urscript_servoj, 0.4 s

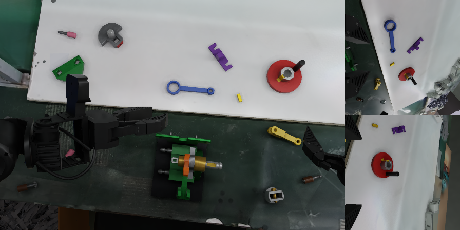R joints 29 -11 -34 -156 -6 69 43, 369 -335 116, 77 23 -60, 29 -96 0, 108. L joints -4 71 -22 -139 116 30 24, 339 59 135, 35 -72 -60, -34 -70 63, 51. Camera 203 9 893, 18 2 -98, 9 -100 0
servoj([0.5012, -0.1942, -0.5984, -2.7209, -0.1043, 1.1993, 0.7477]) # right
rq_move(0) # right
servoj([-0.0716, 1.2409, -0.3790, -2.4232, 2.0248, 0.5211, 0.4252]) # left
rq_move(133) # left

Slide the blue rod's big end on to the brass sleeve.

servoj([-0.3130, 1.1212, -0.4660, -2.3412, 1.8301, 0.7688, 0.4606]) # left
rq_move(130) # left
